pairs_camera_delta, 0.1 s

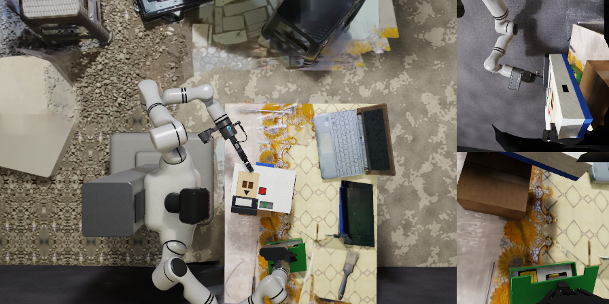R 228 390 1909, 24 -20 95, 96 -9 -26, 0. L 81 61 1842, 51 86 3, 0 -3 100, 35. Camera 1998, -1 3 -100

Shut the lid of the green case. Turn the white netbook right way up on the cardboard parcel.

R: position x=-3 y=-9 z=+19 rotation rx=+0.1 ry=-0.3 rz=-0.1 | L: position x=+3 y=-7 z=-38 rotation rx=-0.3 ry=+0.6 rz=+3.5 grip=-14
